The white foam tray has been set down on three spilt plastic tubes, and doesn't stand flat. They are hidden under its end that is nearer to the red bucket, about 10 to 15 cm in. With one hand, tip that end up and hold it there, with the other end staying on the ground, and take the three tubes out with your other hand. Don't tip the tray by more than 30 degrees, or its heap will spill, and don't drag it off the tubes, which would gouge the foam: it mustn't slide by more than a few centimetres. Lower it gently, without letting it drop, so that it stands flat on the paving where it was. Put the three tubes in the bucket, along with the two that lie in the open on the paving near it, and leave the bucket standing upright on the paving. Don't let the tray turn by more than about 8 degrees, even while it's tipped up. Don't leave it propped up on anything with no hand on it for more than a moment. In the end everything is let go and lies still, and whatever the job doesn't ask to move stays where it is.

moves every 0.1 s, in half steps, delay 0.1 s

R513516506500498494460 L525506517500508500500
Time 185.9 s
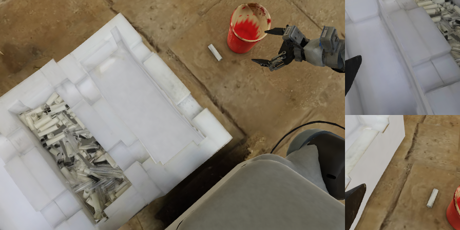C577 R561739359427558535544501590101e638699243 L391740212473559576595503531102e496704124

R528534511499498489460 L550512530501514498500
R534544513498498487460 L567518539503518497500
R523532507498498493479 L546514526501512498500
R523530510498498493491 L546514526501512498500
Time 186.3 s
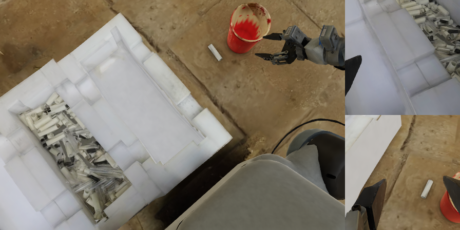C577 R566744361430562534543498590059e640698246 L400742217481558579597502522102e498703123

R531538510498498487500e519478521 L556514533503516500500
R534544513496498486500e519476524 L567518539501520498500
R523534507498498490500 L546512526501514498500
R525532508499498492500 L546510526501512498500
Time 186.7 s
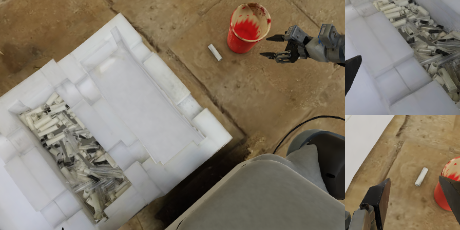C577 R571751363434568533541496591053e642695250 L410745224490557581599501512102e499703123

R529538509499496489500 L555514531501516498500
R535544512498496487500 L567518539503518497500
R525532508497498492500 L546512526501512498500
R525532508498500490500 L547512525501512498500
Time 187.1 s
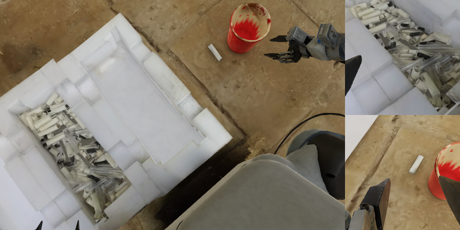C577 R577758365438572531539494592053e644693254 L420748230498556583600500502102e500702123

R529538512499498489500 L556514533503516500500
R532542512498496487500 L567516539504520498500
R523530510498498490500 L546510526501514498500
R522528511499498492500 L543510527501512498500
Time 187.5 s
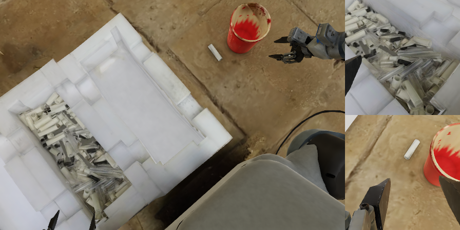C577 R582764367443577529537492593053e645692257 L430750235507555583600500492102e500702123

R528536514498498490500 L555512534503516500500
R534542516498498487500 L565514540504518498500
R522528511499498492500 L545508528501512498500
R522528508499498492500 L543510527503512500500
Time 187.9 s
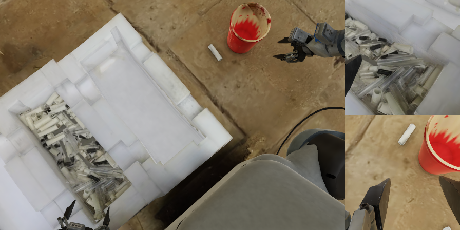C577 R588771370449582527535491593053e645690262 L441753242517554583598499481102e499703123

R529536512499498489500 L554514533503516500500
R532542515498498487500 L565516538501520498500
R522530511498498493500 L543508527503514500500
R522530511499498492500 L544508525503512500500
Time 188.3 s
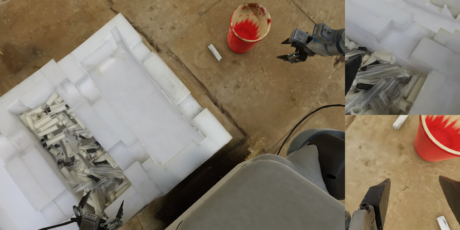C577 R593778372455585526533489594053e646690266 L451756247526553581596499471102e496704124

R529538512499498489500 L555516529501514498500
R532540515498496487500 L567516536504518498500
R523528510499498492500 L544508525503512500500
R524528512499498492500 L544512522501512498500
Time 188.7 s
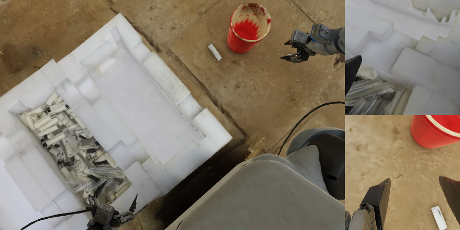C577 R598784374460588524530488595053e645689270 L461759252533551579592499462102e495706125

R528538511498498490500 L556516527503514500500
R534542516498498487500 L566518533503516500500
R523530510499498492500 L546512524501510498500
R523528510499498492500 L544510522503512497500
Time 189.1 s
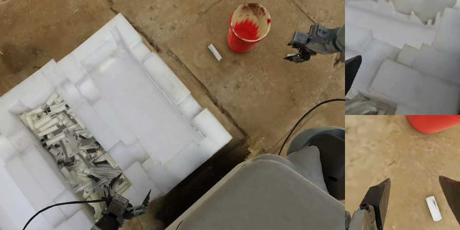C577 R604792376466591523528486595053e645689276 L473762258541550576588499453102e493709128

R529536512499498489500 L556518524501514498500
R534540516498498487500 L567520529501516498500
R523528510499498492500 L547510522501510498500
R525528511499498492500 L544512522503510500500
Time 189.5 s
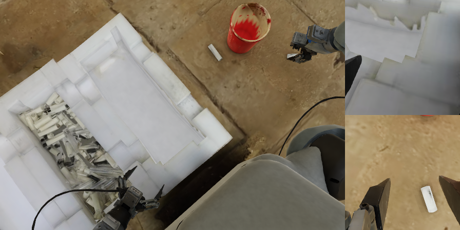C577 R609798378473594522525485596053e643690280 L484765262549549572583499445102e491712131

R529536512499496489500 L556518524503514500500
R534542516499498486500 L569518527503516497500
R523530510498498490500 L547512519501510498500
R523528510498498493500 L547514519501510498500
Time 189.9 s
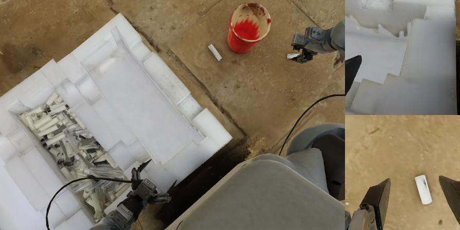C577 R615805381480596521522484596053e641691285 L494768267555548568578499438102e490716135

R529534515499498489500 L556518524503514500500
R534540513498498487500 L563518528504516498500
R523528510499498492500 L547514519501512498500
R522522511501500493500 L539512515501510498500
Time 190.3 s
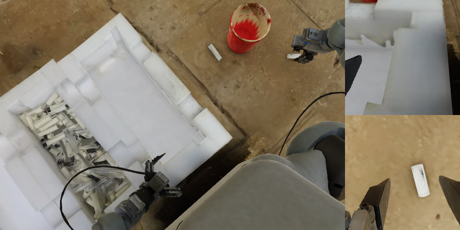C577 R620812383486597519519483597053e639693289 L505772271561547564572500431102e489720140

R519522508498498493500 L537510516501508498500
R515520507498498493500 L535510514501508498500
R515516507 L528508511500506500500
R512512508500500497500 L521508510500504500500
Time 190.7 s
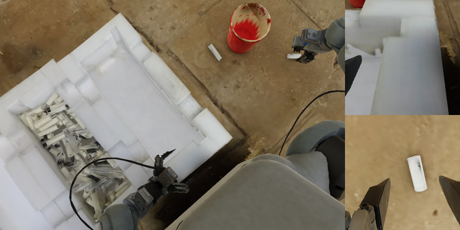C577 R623816384490598519517483597053e636695292 L512774274565546561568500427102e489723143

R510512503 L518506507501504498500
R506510502500500497500 L513506506
R506508502 L510504506500504500500
R504508501500500497500 L510502506
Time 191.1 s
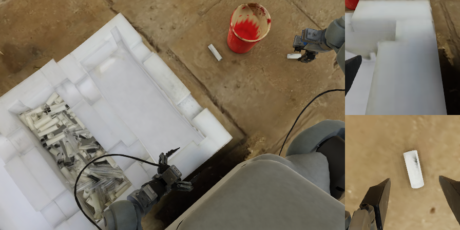C577 R625818385492598519517483597053e635696294 L515775275566546559567500425102e490724145

R506510500 L510502506
R503510500 L512504505500502500500
R503508500 L510504503e489502504
R500504500 L503502503e487502502
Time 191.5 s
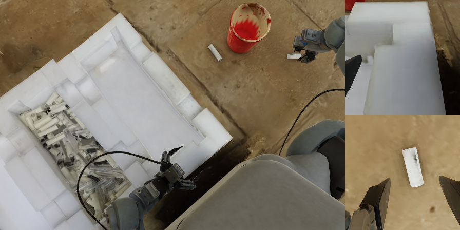C577 R626819386493598519516483597053e634696294 L517775276567546558565500424102e490725146

hold
hold
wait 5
R499524504
R499546510
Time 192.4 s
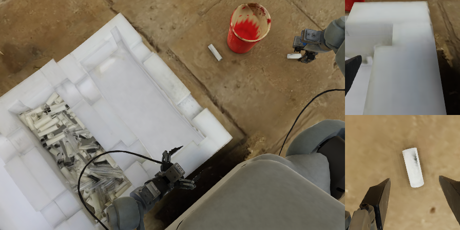C577 R626820386493598519516482597053e633698295 L517775276568546558565500424102e488725146

R498558509
R504558511
R502534507498502499460
R504510501498502499460
